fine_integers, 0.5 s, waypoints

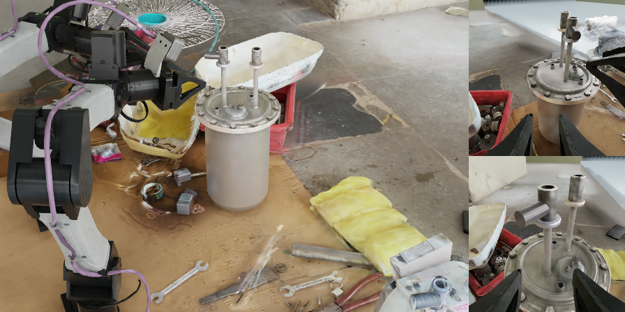R 286 48 317, 98 11 -19, 11 -99 1, 40. L 241 182 321, 81 -56 -18, -57 -82 0, 20. Camera -86 -905 859, 35 74 -58, 90 -44 0
28579,4802,31668,-23650,-1423,-19582,4019,24113,18173,32072,20629,-6388,17176,2029

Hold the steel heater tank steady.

35210,5945,29714,-22959,-1468,-20282,3580,24129,18180,32067,20627,-6390,17174,1950
